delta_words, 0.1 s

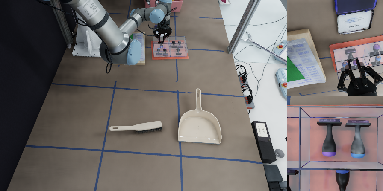R 138 949 1145, 0 100 0, -100 0 -4, 27. L 73 782 1304, 3 65 -76, 99 -14 -8, 37. Camera 1000, 1 82 57, 100 -1 0

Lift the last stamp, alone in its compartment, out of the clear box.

R down 31 near 2 tipaway 0 open 1 L open 1
